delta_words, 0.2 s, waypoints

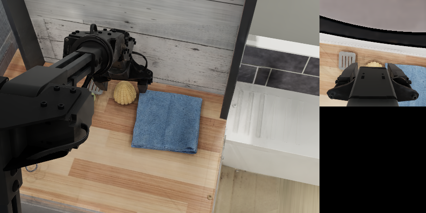R -61 575 417, 2 96 28, 100 0 -8, 56. Camera 607, 0 84 54, 100 0 0

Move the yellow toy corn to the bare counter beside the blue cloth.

R left 1 down 5 near 1 tipnear 1 close 40
